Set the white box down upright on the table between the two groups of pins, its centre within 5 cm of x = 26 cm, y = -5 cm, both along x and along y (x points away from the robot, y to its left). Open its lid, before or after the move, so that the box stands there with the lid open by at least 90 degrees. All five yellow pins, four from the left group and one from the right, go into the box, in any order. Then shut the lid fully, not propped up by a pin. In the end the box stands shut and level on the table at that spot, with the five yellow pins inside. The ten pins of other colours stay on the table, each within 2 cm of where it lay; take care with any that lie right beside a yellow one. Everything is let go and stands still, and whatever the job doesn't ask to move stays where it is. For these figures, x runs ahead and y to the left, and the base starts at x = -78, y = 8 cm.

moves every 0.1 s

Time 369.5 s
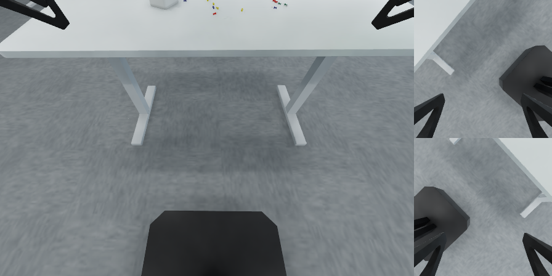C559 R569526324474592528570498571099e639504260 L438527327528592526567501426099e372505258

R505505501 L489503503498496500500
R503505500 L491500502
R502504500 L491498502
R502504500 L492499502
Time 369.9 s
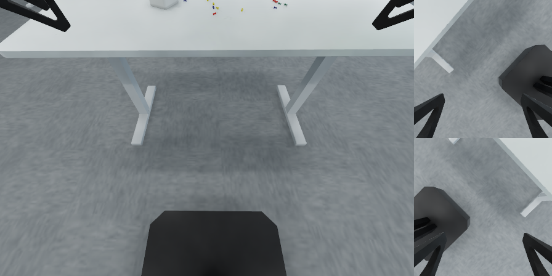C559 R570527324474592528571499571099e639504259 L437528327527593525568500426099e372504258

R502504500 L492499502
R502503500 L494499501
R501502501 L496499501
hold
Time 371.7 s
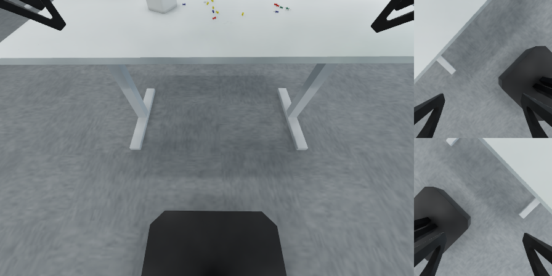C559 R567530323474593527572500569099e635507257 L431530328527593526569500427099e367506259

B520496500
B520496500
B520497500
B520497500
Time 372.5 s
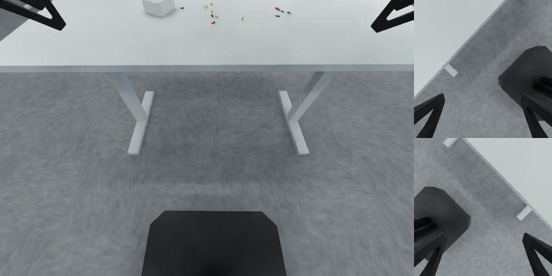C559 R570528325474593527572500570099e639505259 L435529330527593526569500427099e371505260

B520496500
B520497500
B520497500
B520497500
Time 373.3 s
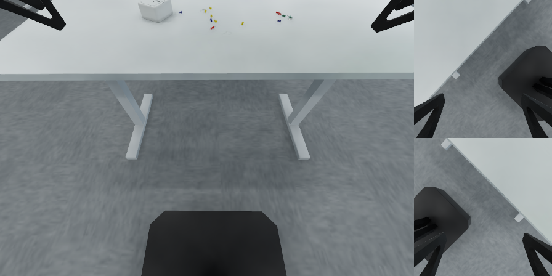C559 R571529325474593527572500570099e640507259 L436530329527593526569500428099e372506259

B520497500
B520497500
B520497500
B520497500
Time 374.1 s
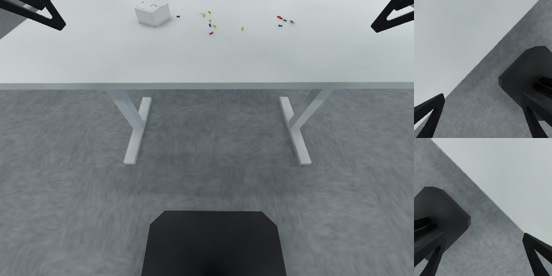C558 R571529325474593527571500570099e640506260 L435530328527593526570500428099e372506258

B520497500
B520497500
B520497500
B520497500
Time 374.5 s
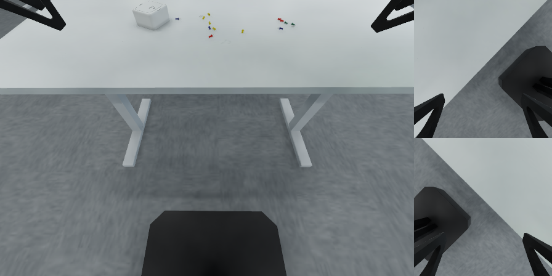C559 R570530326474593527572500569099e639507260 L435530331527593526569500427099e371506261

B520496500
B520496500
B520496500
B520497500
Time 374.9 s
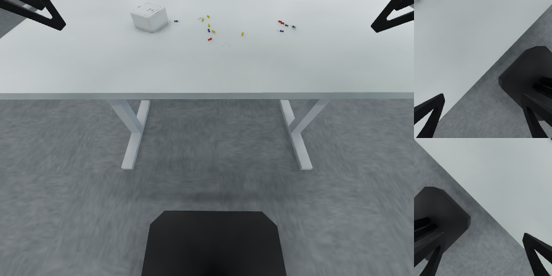C560 R572529323474593527572500570099e641506257 L436530327527593526569500428099e373506257

B520497500
B520497500
B520497500
B520496500
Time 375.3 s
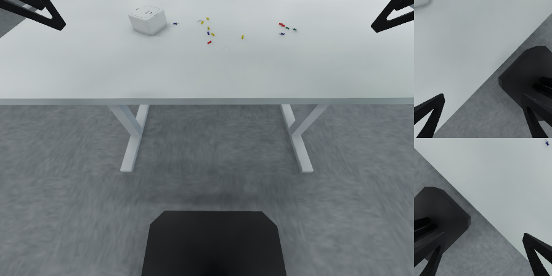C559 R574529321474593527572500570099e643506256 L439529325527593526569500428099e375506255

B520496500
B520496500
B520496500
B520497500
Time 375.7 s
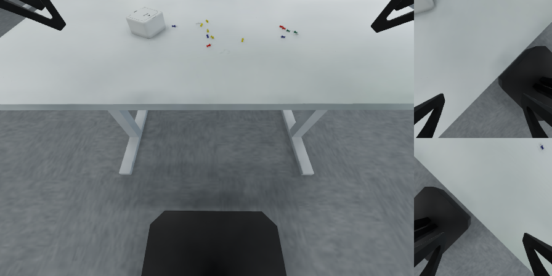C559 R571529322474593527572500569099e640507256 L436530327527593526569500427099e372506257

B520497500
B520497500
B520497500
B520496500
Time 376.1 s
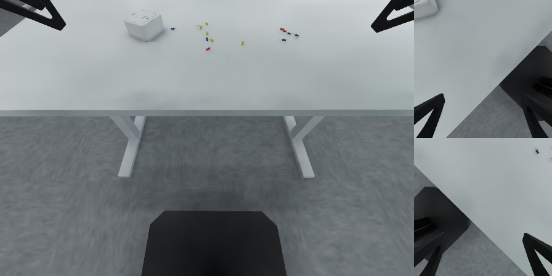C559 R572530321474593527572500569099e640507255 L436530326527593526569500427099e372507256

B520496500
B520496500
B520497500
B520497500
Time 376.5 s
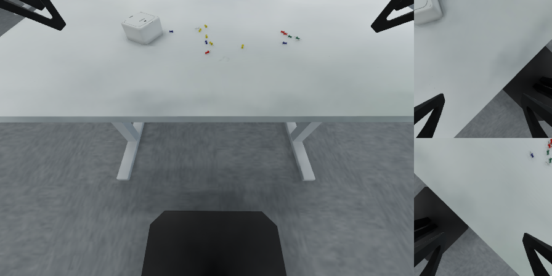C559 R570529324474593527572500569099e638506259 L435529329527593526569500427099e370505260

B520497500
B520497500
B520496500
B520496500
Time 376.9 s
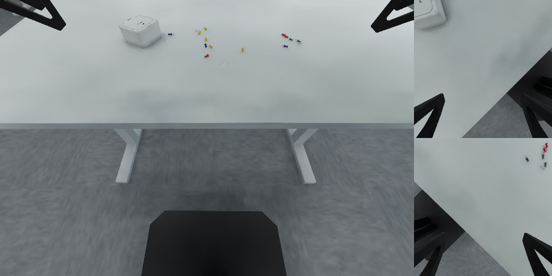C559 R572526326474593528573500569099e640503259 L437526332528593525568500427099e372503263

B520496500
B520497500
B520497500
B520497500
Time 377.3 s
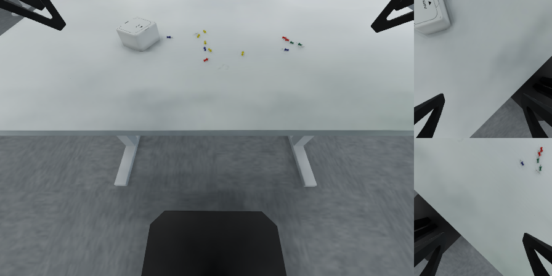C559 R569527323474593527572500570099e638504257 L434528327527593526569500428099e370504256

B520497500
B520496500
B520496500
B520496500
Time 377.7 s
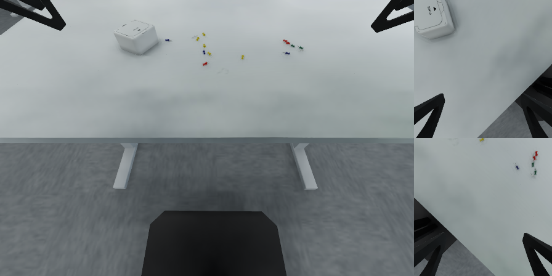C559 R571529325474593527571500570099e640506260 L435530328527593526570500428099e372506257

B520496500
B520497500
B520497500
B520497500
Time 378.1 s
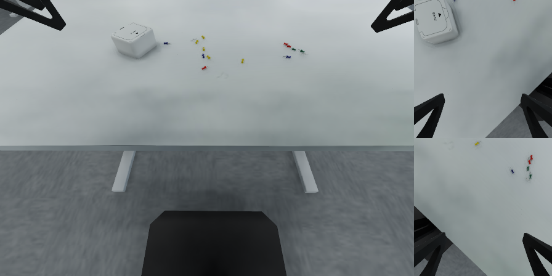C559 R571529321474593528573500569099e639506255 L435529327528593525568500427099e371505258

B521497500
B521496500
B520496500
B520496500
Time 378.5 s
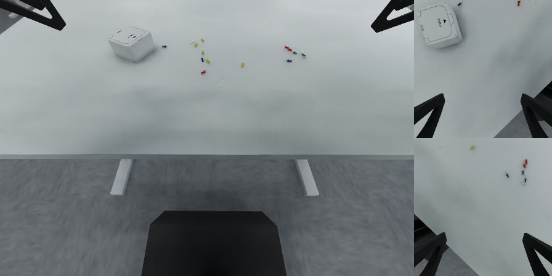C559 R568529324474593527572500570099e637506259 L433529329527593526569500428099e369506259

B520496500
B520497500
B520497500
B520497500
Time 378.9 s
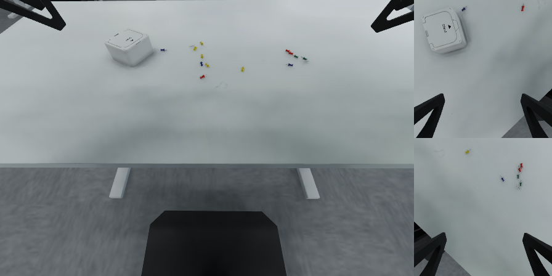C559 R571530322475593528573500568099e638507255 L435530329528593525567500426099e370507260

B520497500
B520496500
B520496500
B520496500
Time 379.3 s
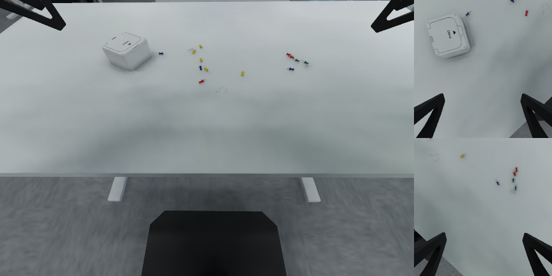C559 R569531324474593527571500570099e638508259 L434531328527593526569500428099e370507258

B520497500
B520497500
B520497500
B520497500
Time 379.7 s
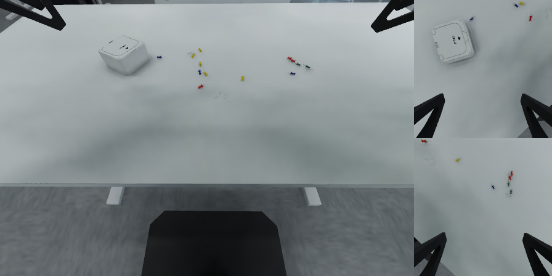C559 R572529322474593527572500569099e640506256 L437529327527593526569500427099e372506257

B520496500
B520496500
B520496500
B520497500
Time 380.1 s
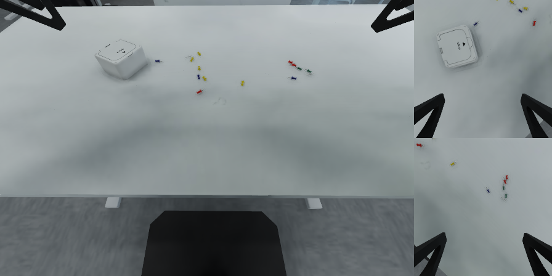C558 R572525323474593527572500570099e641503257 L436526327527593526569500428099e373502256

B520497500
B520497500
B520497500
B520496500
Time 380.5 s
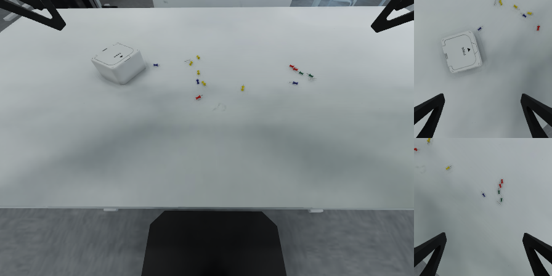C559 R567534322474593527572500569099e635511256 L432534327527593526569500427099e367510257

B520496500
B520496500
B520496500
B520497500
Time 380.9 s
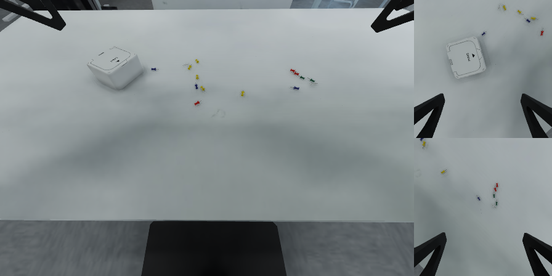C559 R570528324474593527572500570099e638505258 L434528329527593526569500428099e370504259

B520497500
B520497500
B520497500
B520496500
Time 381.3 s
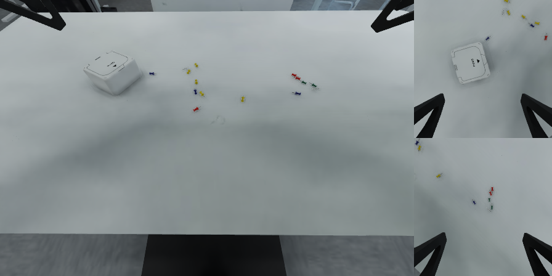C559 R569527324474593527571500570099e639505259 L434528327527593526570500428099e371504256

B515497500
B510497500
B506498500
hold
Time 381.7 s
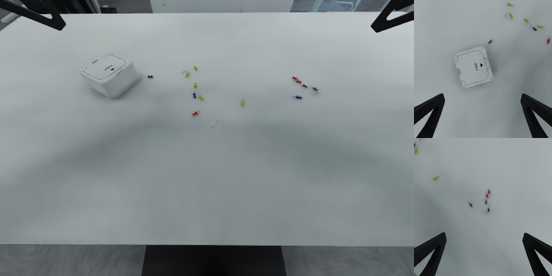C559 R571530323474593527572500570099e640507258 L436530327527593526569500428099e372506257

hold
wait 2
R491506499500492499495 L500513507497495499500
R482512498500484498495 L500524514493490498500
R478516499499481497491 L500535518489488498500
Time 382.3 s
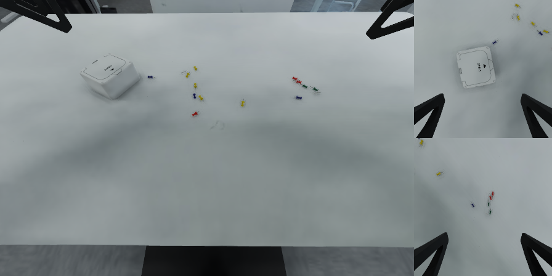C559 R568532322473593525560497580093e639507260 L435534330527593524576495435099e373507258

R476515500498481498493e490490519 L502538520489488498500e509495521
R478513501498482498490e489486517 L502537518490489498500e509493518
R482507502501483496494 L498532514491489499500
R479503503502482498491 L501529511496494499500
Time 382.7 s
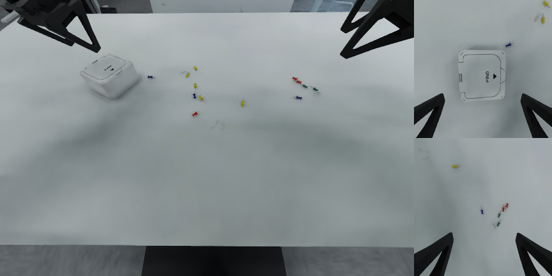C559 R559538321471594514536497593079e635505267 L434548336526595517585486450099e375506264

R478507502501482498494 L503534506
R479510502500483498490e484487520 L502529500497500501500
R479514501499482498494e482484521 L501514499
R482508502501482496491 L502503502e503490503
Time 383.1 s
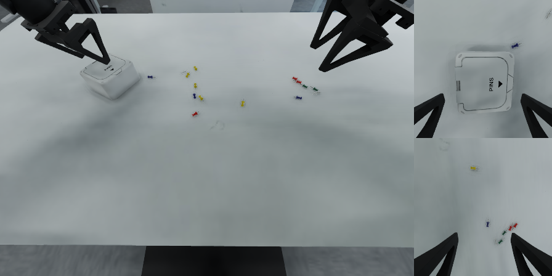C559 R551544320470595504508498600067e630502275 L435556337526595515586484451099e376508265

R479503505502483497494 L502502502e503488503
R478506504501483497490 L500498502
R478509503501482497494e476485523 L502497503
R479513502500482497490e474483522 L502499502
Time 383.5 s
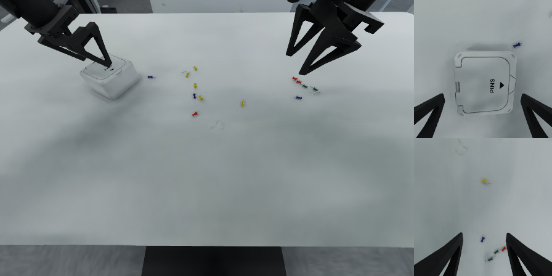C559 R542549319472596497481498598054e622500284 L435556337526596515586484451099e376505266

R482508503501483496494 L502500501
R479504505502483498490 Le502490501
R478506504502482498494e471489521 Le502488500
R477509503501482498490e468489521
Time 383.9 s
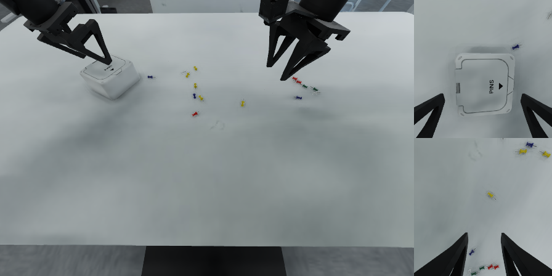C559 R534553318477597490455498589041e612497293 L435555337525595516586485451099e377503266

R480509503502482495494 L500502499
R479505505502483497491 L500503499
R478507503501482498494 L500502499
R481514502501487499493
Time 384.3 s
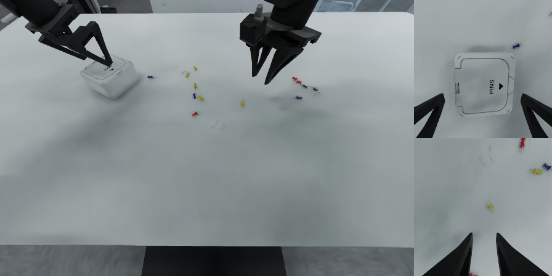C559 R528557319485598487433499574029e601497300 L435556337525596515586485451099e377503266

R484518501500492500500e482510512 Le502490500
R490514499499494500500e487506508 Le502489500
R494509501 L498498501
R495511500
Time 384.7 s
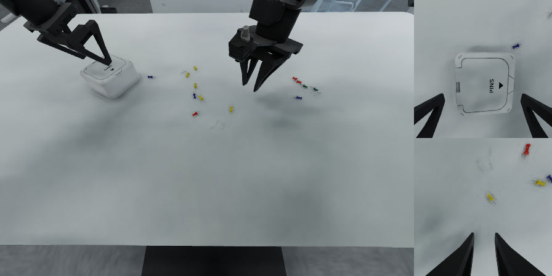C559 R524562318486598486428500570026e597500303 L435556337526595515586485451099e377500266

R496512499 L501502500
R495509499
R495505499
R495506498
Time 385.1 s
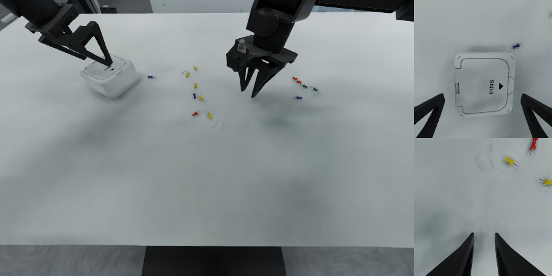C559 R524565318486598485429500570026e596504304 L435556337526596515586485451099e377500266

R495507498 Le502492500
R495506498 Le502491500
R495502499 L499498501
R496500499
